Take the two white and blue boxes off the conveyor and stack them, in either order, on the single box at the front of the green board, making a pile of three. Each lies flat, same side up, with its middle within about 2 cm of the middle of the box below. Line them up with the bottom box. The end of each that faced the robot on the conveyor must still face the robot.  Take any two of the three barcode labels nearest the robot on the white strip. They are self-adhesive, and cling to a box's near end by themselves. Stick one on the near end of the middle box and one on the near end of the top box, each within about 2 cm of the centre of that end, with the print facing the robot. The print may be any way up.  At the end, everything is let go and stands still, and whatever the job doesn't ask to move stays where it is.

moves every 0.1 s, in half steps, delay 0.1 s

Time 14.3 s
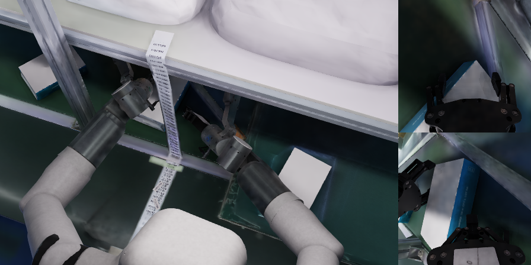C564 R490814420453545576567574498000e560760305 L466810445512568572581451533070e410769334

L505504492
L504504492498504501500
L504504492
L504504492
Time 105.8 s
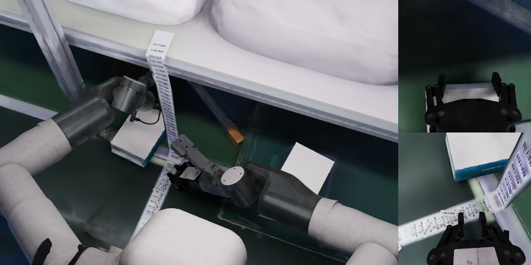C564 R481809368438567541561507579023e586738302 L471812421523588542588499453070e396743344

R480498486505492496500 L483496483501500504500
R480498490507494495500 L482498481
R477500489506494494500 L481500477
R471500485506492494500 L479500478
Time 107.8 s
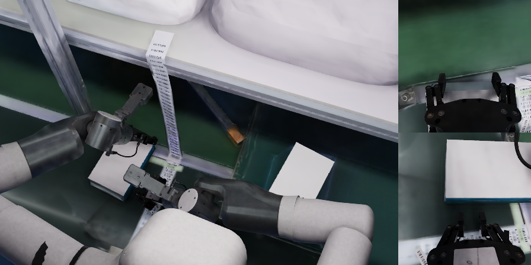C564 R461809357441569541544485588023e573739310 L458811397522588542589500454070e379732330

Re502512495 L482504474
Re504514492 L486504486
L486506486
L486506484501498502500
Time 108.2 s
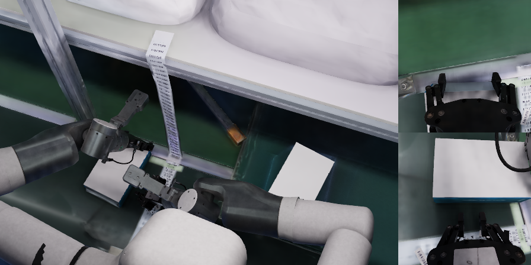C564 R461809357441569541544485588023e573740310 L456811393522588542589500454070e376729327

L484506480
L484508480
L485508482
L488502490
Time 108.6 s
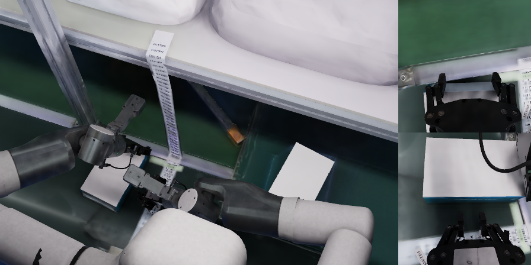C564 R461809357441569542544485588023e573740310 L454812390522588543589501454070e375727325

L490496495
L494490502
Re502514493 L498486507
Re502514493 L498484511
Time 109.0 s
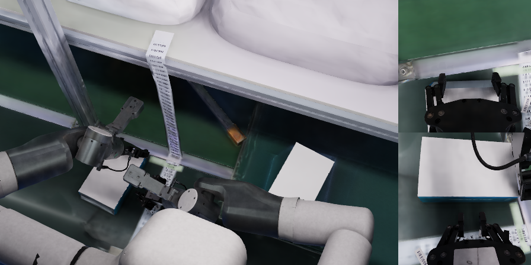C564 R461809357441569542544484588023e573740309 L453811389521589541589500454070e375726325

L497484510
L497486510
L497488510
L497488510
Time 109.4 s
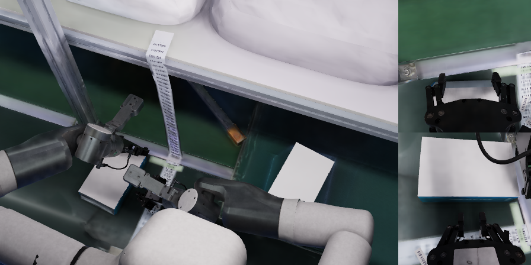C564 R461809357441569541544485588023e574742309 L453809389521589541589500454070e374725324

L497488510
L498488507
L496490508
L496490508
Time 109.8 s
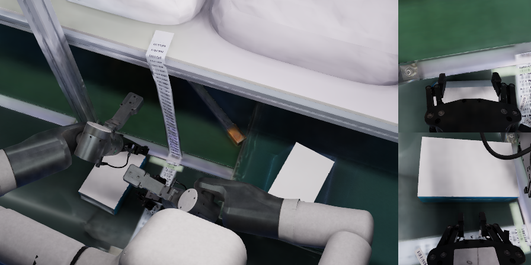C564 R461809357441569542544485588023e574742309 L453808389521588542589500454070e374725324

L497490510
Re502512493 L499490509
Re502514493 L498490507
L498490507
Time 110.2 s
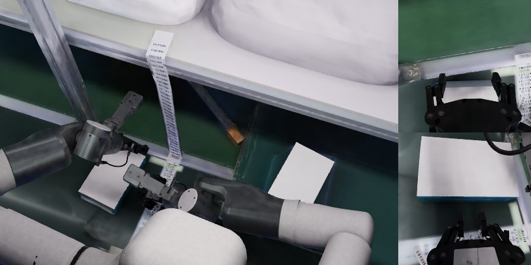C564 R461809357441569542544485588023e574743308 L453807390521588542589500454070e374725324

L496490508
L497490510
L497490510
L498492507
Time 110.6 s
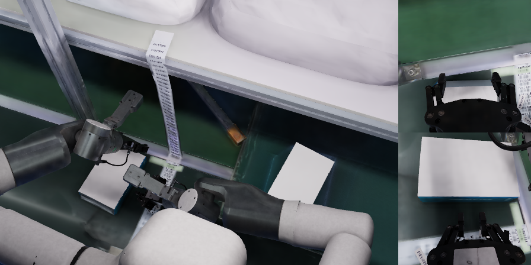C564 R461809357441569542544485588023e574743308 L453805390521589542589500454070e374724324

L496494508
L496496508
L498496507
L498496507
L498496505
L497498503
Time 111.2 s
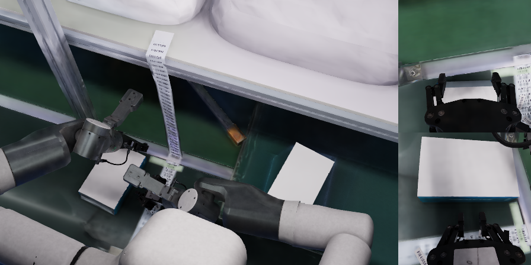C564 R461809357441569542544485588023e574744308 L453805390521588542589501454070e374724324

hold
hold
hold
L492498495501500491500
L483498487503502484500
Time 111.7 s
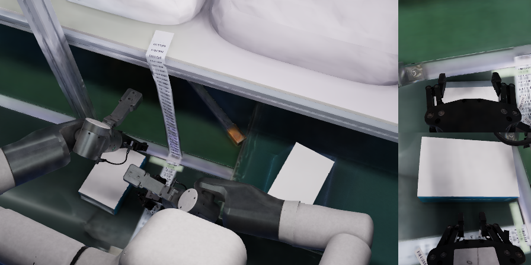C564 R461809357441569542544485588023e574744308 L453804391524587543589498454070e373722322

L471502479500504483500
L472504476501504485500
L471504479501502485500
L474504475500504481500
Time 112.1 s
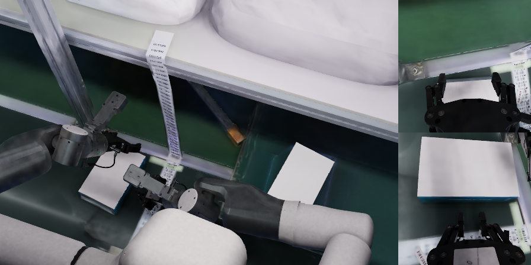C564 R461809357441569542544485588023e574744308 L449803388537582544586487451070e370713315

L470504477500504483500
L468506482499502485500
L472504480501502485500
L470502481501504485500
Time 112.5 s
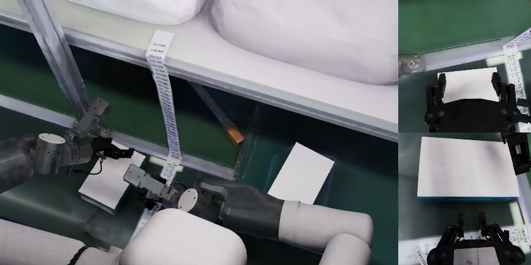C564 R461809357441569542544485588023e574744308 L445802384550575544582476448070e369705309

L468504477500504483500
Re502512495 L470504483501502485500
Re502512493 L472506480500502487500
L472502482499502485500
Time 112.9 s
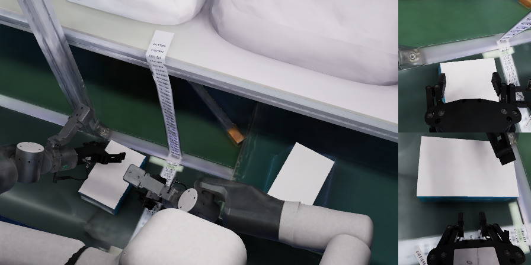C564 R461809357441569542544485588023e574744307 L440802381560567543576467445070e369701307

L470502481499502485500
L478502487500500489500
R496506501 L477502485500500489500
R493510505 L478500480501502485500
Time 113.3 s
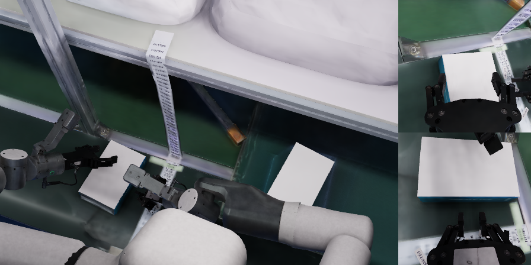C564 R461810357441569542544485588023e574745307 L437801378568559543571459443070e370700306

R491514505 L470504481499502485500
R491514505 L472502480499504485500
R494512502 L483504487500502489500
R494510502 L486512486500500489500
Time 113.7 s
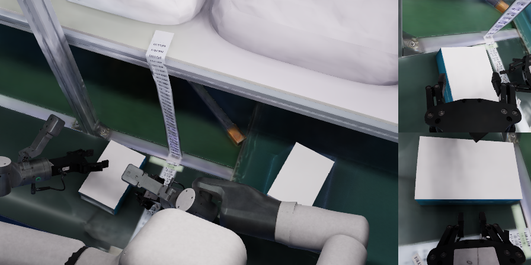C564 R459812358441569542544485588023e572746308 L431800375575552542566453441070e369700306

R493512505 L489514481501502485500
R491512503e490520495 L491526482499502492500
R491514503e490522495 L500532487
R489512504 L509528488
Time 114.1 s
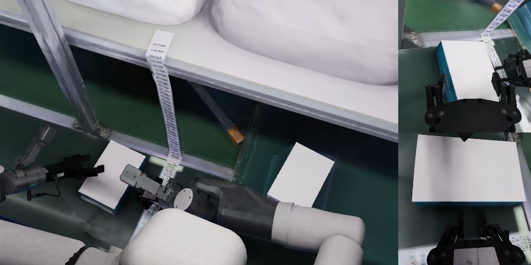C564 R458814359441569542544485588023e570748308 L430804372578546541562450439070e369703308

R489510506 L509528490
R491508505 L508524493
R489506504 L510514492
R488502507 L512506491
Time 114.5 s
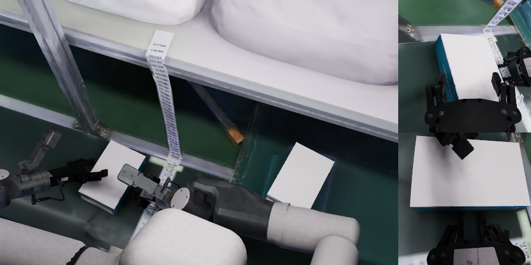C564 R456815360441569542544485588023e568749308 L432807372578547541562450439070e369706310

R488500507 L515502488
R489498506 L515500488
R492492503e494512496 L509494490
R492486503e496512495 L509488490
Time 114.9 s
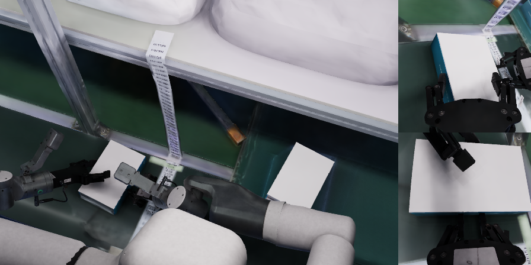C564 R454815361441570541544485589023e566750308 L433807371578547542563450440070e369705310

R492480503 L510482492
R493476505 L512476491
R495472504 L512474491
R496468506 L512474493
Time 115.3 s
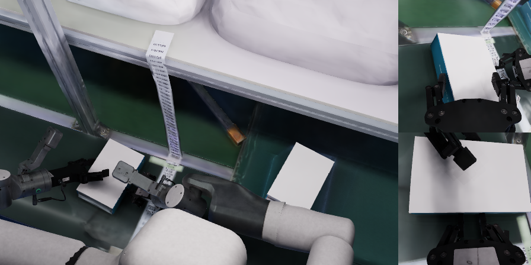C564 R454812360441570541544485589023e566750308 L433803371577547542563451440070e369703308

R496474506 L512482493
R496480506 L512492491
R497486503 L514498491
R495486504 L514498491
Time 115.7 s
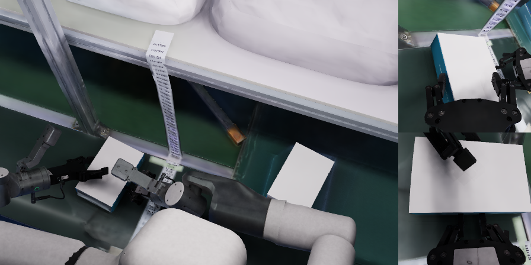C564 R454810361441570541544485589023e567750308 L433801371577547542563451440070e369701307

R496488506 L512498491
R496488506e498510494 L512498491
R495488504e498510494 L512498491
R495490504 L512498491
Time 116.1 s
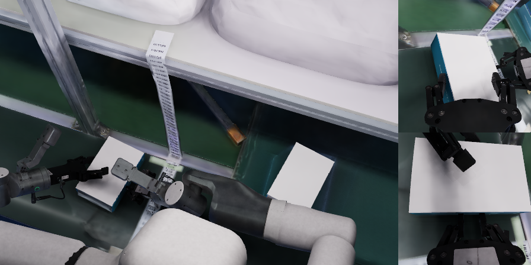C564 R454809361442570541544485589023e567750308 L433801371577547542563451440070e369701307

R495490504 L512500491
R495490504 L510500492
R495490504 L510500492
R495490504 L510500492
R493492505 L510500492
R493492505 L510500492
R495492504 L510500492
R495492504 L510500492
R493492505 L510500492
R493492505 L510500492
R504486501 L521494488496504495500
R515480499 L531488485496504495500
R521478499 L536484483498506494500
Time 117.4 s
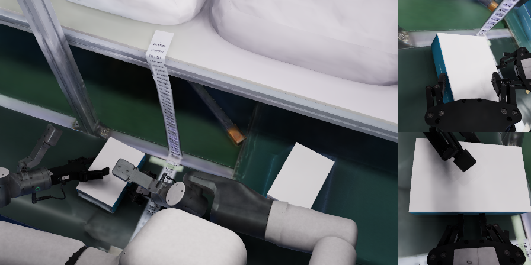C564 R456808360441570541544485589023e569750307 L435801370578547541562449440070e369701306

R520478497 L538484482498506494500
R522478496 L538484482496506495500
R520476497503502503500 L538484482495508493500
R520476497 L538484482497508492500
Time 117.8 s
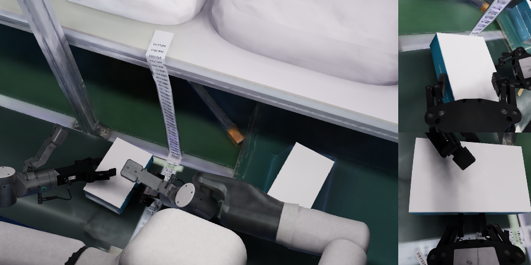C564 R461806358441570541544485588023e574749305 L440798369580546539560447439070e369700306

R511482500 L528490484498506494500
R511482500 L529490485499506496500
R516480498 L534488483496506495500
R520478497 L538484482498506494500
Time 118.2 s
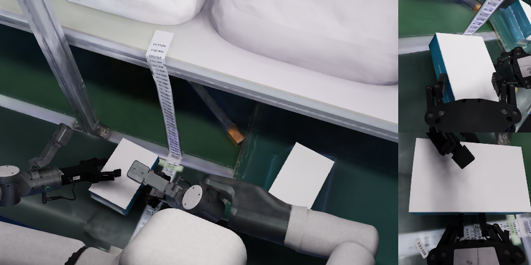C564 R465804357442570541545485588023e578748303 L444796367582545537557446439070e369700306

R520478497 L537484480498506494500
R520478497 L537484480498506494500
R522478496 L538484482496508495500
R522476496 L538484482495508493500
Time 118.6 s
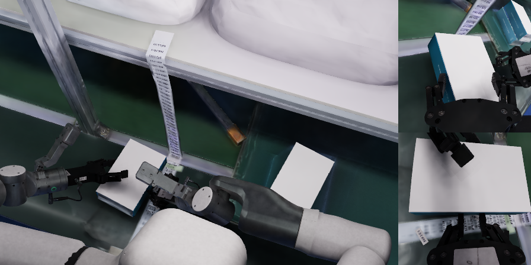C564 R471802355442570541545485588023e583746301 L449794365583543534555444438070e369700305

R513480500 L529488485498506494500
R513482500501502504500 L528488484498506494500
R516482498 L534486481498506494500
R521480499 L538484482498506494500
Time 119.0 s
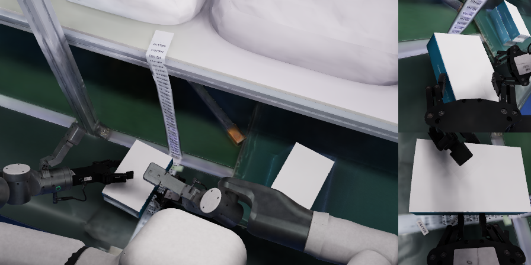C564 R475800353441570541546486588023e587744298 L453792364585542532552443437070e369700305

R523478498 L538486482496506495500
R523478498 L538484482495508493500
R521478499 L538484482497508492500
R521478499 L538484482498506494500
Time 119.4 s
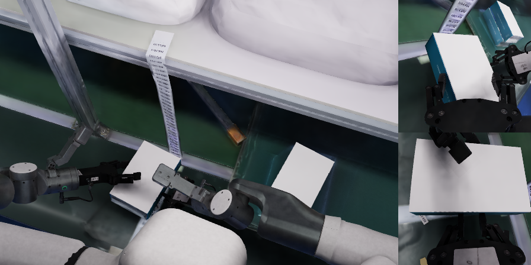C564 R480798352441570541546486588023e591742295 L458789363587540529549441436070e369700306

R513482500 L530488483498504494500
R513482500 L528488484498506494500
R516480498 L534486481496506495500
R521478499 L538482482496506495500
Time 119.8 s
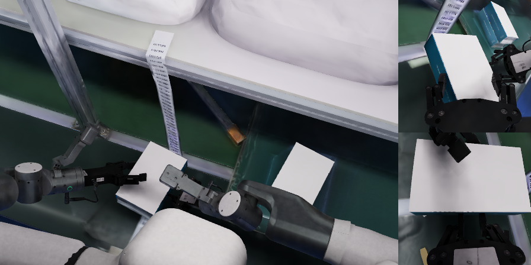C564 R484796350441570541546486588023e595740291 L462788361588539528547439436070e369701306

R523478498505502502500 L538482482497508492500
R523478498 L538482482497508492500
R522478496 L538484482497506492500
R523478498 L538484482497506492500
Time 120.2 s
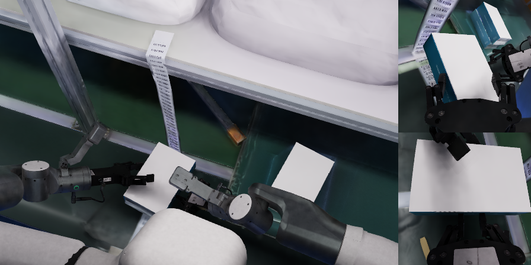C564 R489794349442569542547486587023e599738287 L467785360589537525544438435070e369702307

R513482502 L528488484496506495500
R513484502 L529486485496506495500
R517482500 L534486483498506494500
R523482500 L538484482498506494500
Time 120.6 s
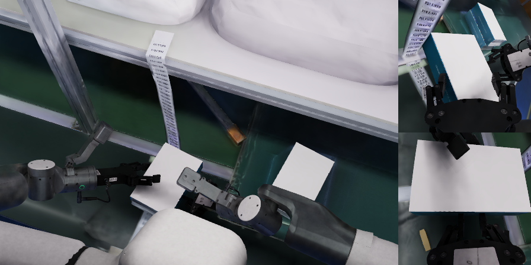C564 R494792348442569543547486587023e602735283 L471784359591536523542436435070e369704308

R523482500 L538484482498508494500
R523482500 L538484482497508492500
R523482498 L538484482495506493500
R523482498 L538484482496506495500
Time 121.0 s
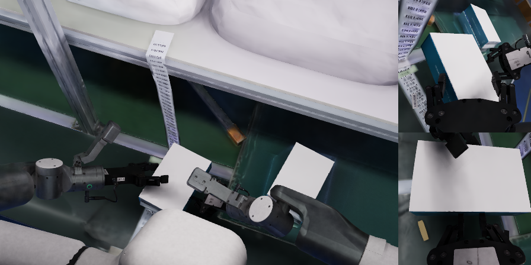C564 R499790346441569543547486587023e605733278 L477782358592534520539434435070e369706309

R515486499 L530486483498506494500
R515488501503502503500 L531488485498506494500
R520488501 L535488485496508495500
R523486500 L539486484495508493500
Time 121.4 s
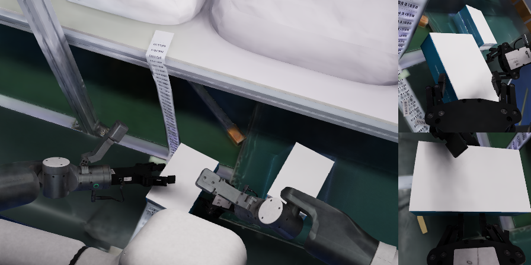C564 R504789346441568543548486587023e608731273 L481781357593533518536434435070e369708311

R526484501 L539484484497508492500
R523486500 L539486484497508492500
R523486500 L539486484495506493500
R523486500 L538486482495506493500
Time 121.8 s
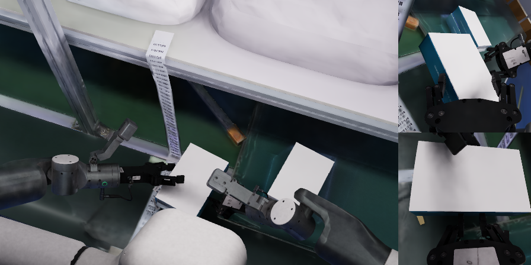C564 R510787345441568543548486587023e610728268 L487779356594531515533432435070e370712314

R513488502 L528488484498506494500
R516490503 L531488485499506496500
R520488501 L537490485
R524488502 L540486486
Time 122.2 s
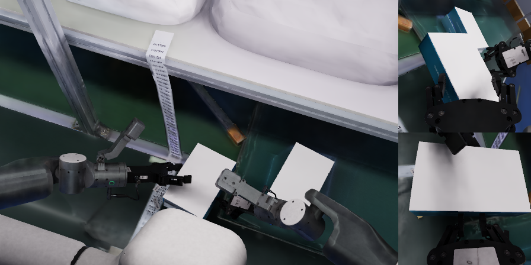C564 R514786345441568544548486587023e611727263 L491778356594530514532431434070e370715316

R524490502 L539486484
R524490502 L541486483
R526490501 L541486485499504496500
R527490503 L540486486499504496500
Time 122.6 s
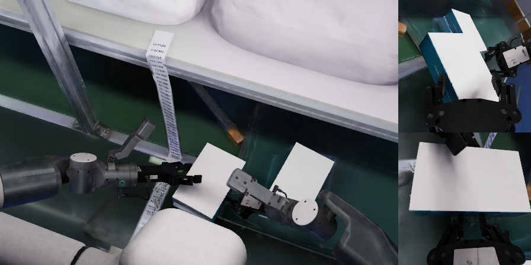C564 R520785345441568544548486587023e612725259 L497778356594530514532431434070e371719319

R516492503 L531488485497504497500
R516494503 L531490485497504497500
R520494503 L535490485499506496500
R525494504 L540488486499506496500
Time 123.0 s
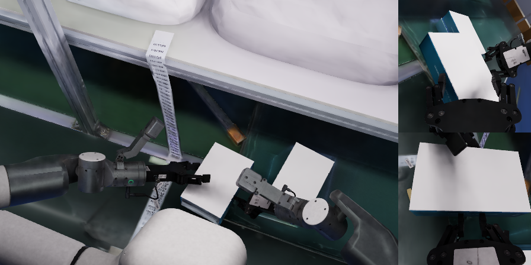C564 R525785345441568544548486587023e613724255 L502777356594530514531431435070e373723322

R525492506503502501500 L540488488
R525492504 L540488488
R523492505 L540490486499504496500
R524494506 L538490486499504496500
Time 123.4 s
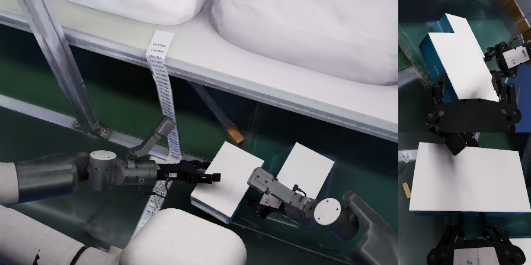C564 R531784345442568545549486586023e613723251 L508777357594530514531431434070e375727326

R515494505 L529490485499504496500
R515494505 L529490487497504497500
R521494505 L536492487497506497500
R524494506 L538492488499506496500
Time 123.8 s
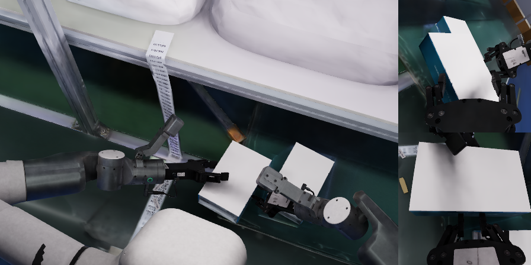C564 R536784345442568545549486586023e613722248 L513776357594530513531431434070e378731329

R524494506 L538494488499504496500
R524494506 L538494488
R524494506 L538492488497504497500
R524494506 L538492488497506497500
